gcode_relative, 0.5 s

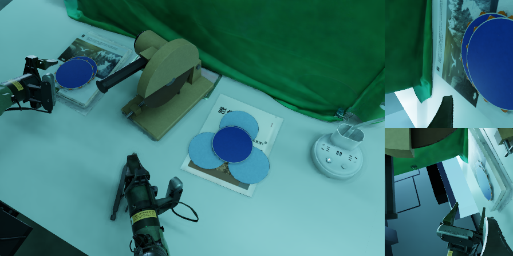R 273 -11 144, 66 72 -18, -31 4 -95, 26. L 387 351 119, 83 11 -54, -53 -12 -84, 76. Camera 106 -265 829, 41 23 -88, 50 -87 1

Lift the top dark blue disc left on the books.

T1 G91 G1 X-0.1 Y0.2 Z1.1 A0.1 B-0.1 C0.2 S26.2
T2 G91 G1 X39.2 Y9.3 Z-1.1 A-0.1 B0.3 C0.2 S77.5
